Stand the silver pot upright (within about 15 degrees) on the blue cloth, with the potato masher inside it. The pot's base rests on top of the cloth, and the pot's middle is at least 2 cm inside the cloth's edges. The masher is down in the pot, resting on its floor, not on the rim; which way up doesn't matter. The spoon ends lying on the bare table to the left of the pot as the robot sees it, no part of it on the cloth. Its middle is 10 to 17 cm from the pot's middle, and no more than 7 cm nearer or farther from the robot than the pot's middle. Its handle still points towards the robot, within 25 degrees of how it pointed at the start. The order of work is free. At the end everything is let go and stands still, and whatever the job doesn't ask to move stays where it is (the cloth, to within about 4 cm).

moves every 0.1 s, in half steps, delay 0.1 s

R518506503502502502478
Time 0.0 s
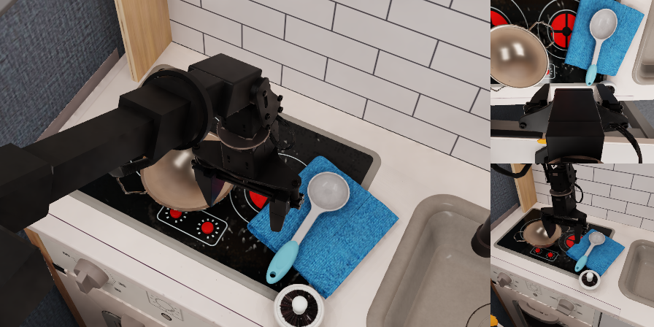C557 R502633318505599491412509546056

R535516508504506502478
R559526513510512505487
R573540514514516507500
R563544508510514505500
R546544503504510504500
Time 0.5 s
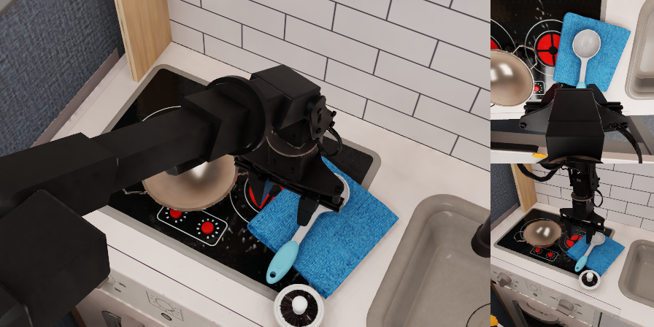C557 R512637320501600498414502551035

R522528503
R508514500
R502504502
R502504502
R502504502
R502504502
R500504502
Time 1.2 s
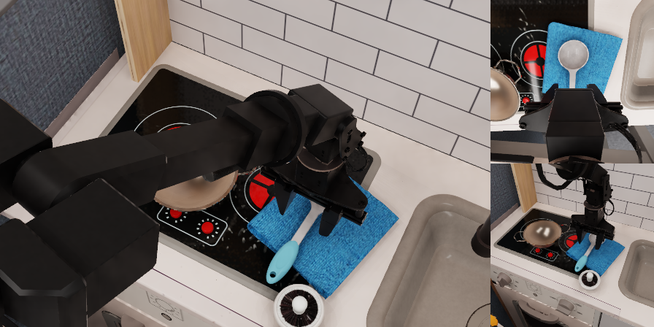C557 R516641320499600500415500553035

hold
hold
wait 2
R500518498
R498536498500496500500
R494544494
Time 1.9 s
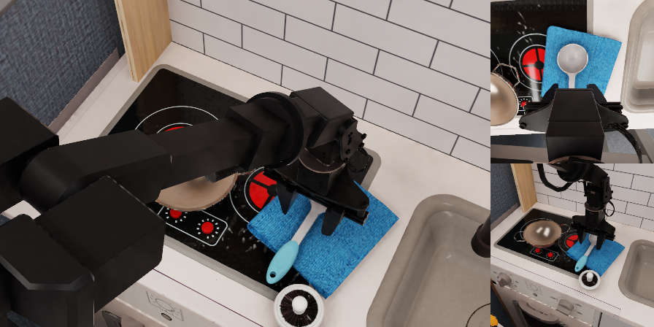C557 R517643321501600501415500553035

R492540492
R494522494498500502466
R494508496498500500466
R496508494498498500480
R496506494498498502491
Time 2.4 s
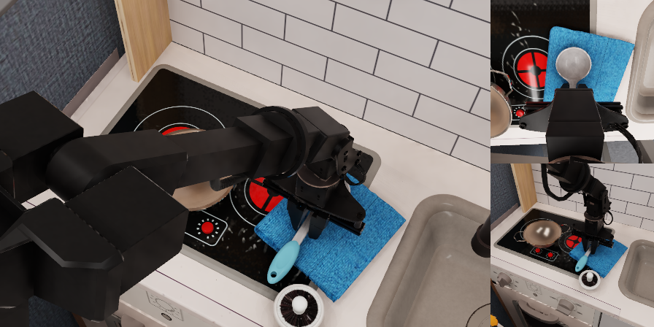C557 R517648322501600502415500553010

R496506494496500502491
R496506494496498502491
R496506494
R496506496
R494492498
R494478502
R496464506
R501450510
R502464508
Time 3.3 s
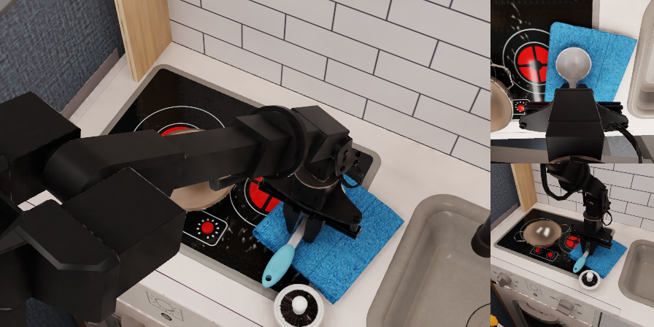C557 R516646320498600499415499553010

R505474510506500494491
R504484506
R504486508
R504486508
R502488506
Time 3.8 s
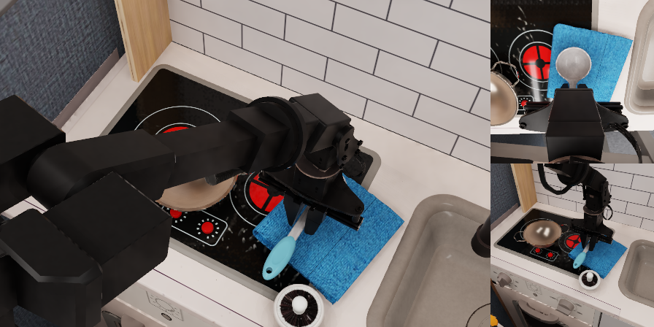C557 R516644321499600500415499553010

R502490504
R502494504
R502496502
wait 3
R497502522
R494506542500498500491
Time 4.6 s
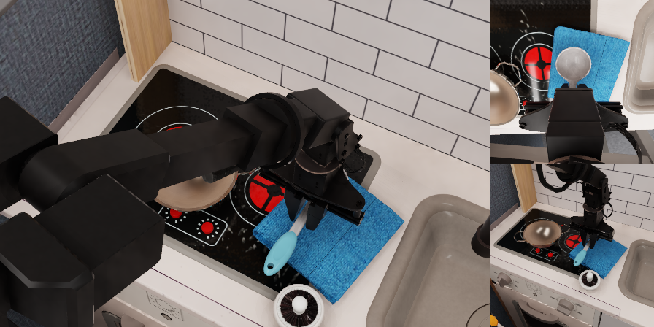C557 R516642322500600501415500553010

R488514571498490502491
R483524583496486504491
R471528588496488502491
R463530582496490502491
R463532560496492502491
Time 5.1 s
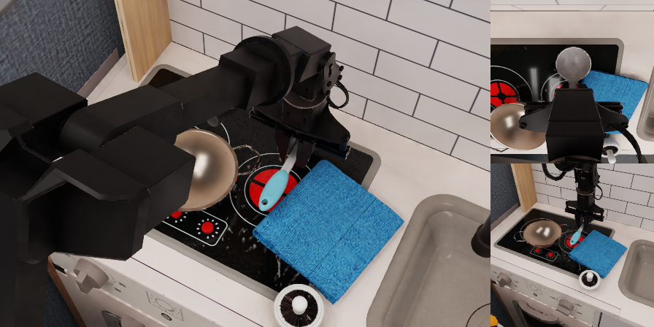C557 R514643341501600503412500547010

R466532542
R479532519
R490530509
R498520500
R500512498
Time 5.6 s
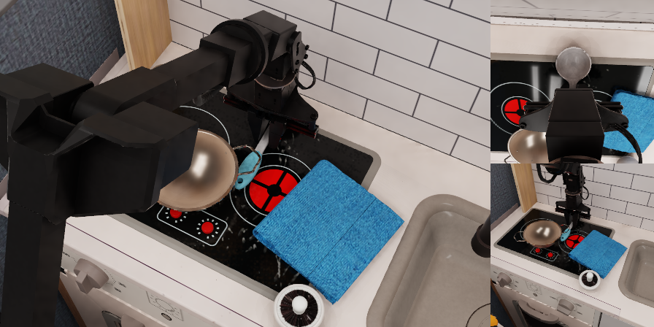C557 R508649348500600501411499545010

R500506500500500500516
R500506500500500500516
R500506500498500500512
R500506500
R500504498
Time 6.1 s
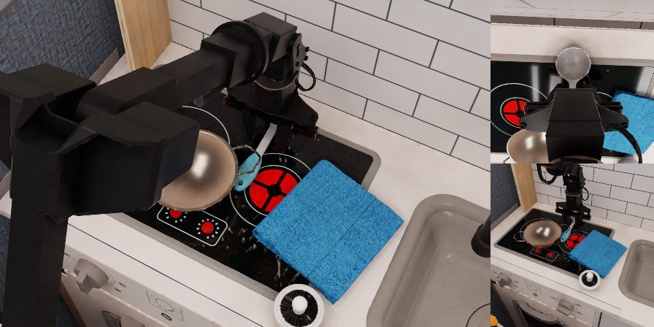C557 R508649348500600501411500545025

R498504498
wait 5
R498474498498502500500
R494446496498504496500
R459430492489520483508
R425422492480534471508
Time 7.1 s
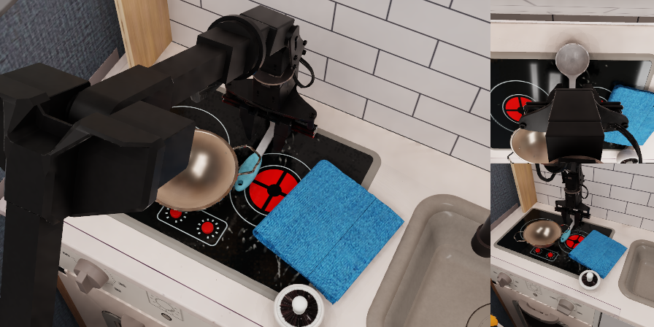C557 R507646347503600497414504551026

R387450493476534467500
R371484487474536465500
R393508482479522475500
R421520485487510487500
R459514486492504494500
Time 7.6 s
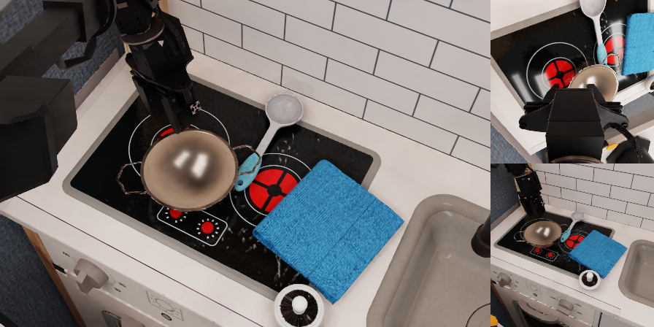C557 R483638345523594476437533570032

R489506491
R500500496
R502500496
R502500496
hold
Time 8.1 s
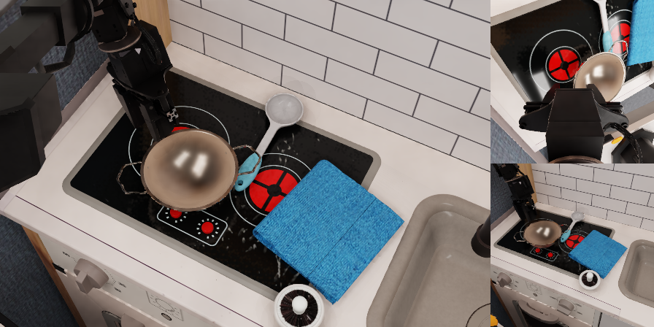C557 R480639344524593474439536570032

hold
R512514491
R523530487
R523536485
R520534491
R510520497502500500468
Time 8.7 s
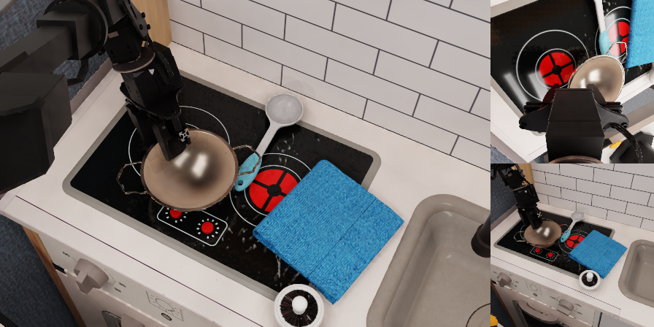C557 R483644341524592471439538570032

R506508500500500500468
R502500504502500500481
R500504504502500502494
R502504504502500502494
R502504504502500502494
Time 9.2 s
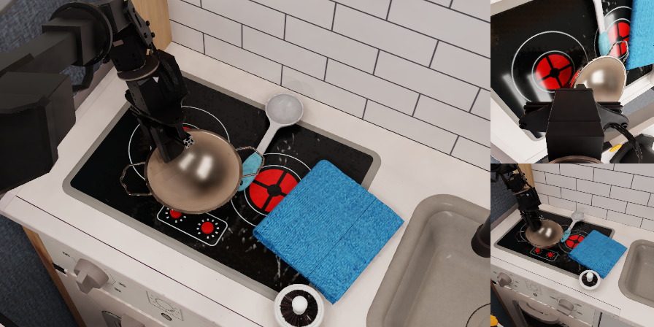C557 R484645340525592470440539570007

R502504504
R502504502
R502488502
R502470502
R502456500
R500444502
R498456502
R498474502
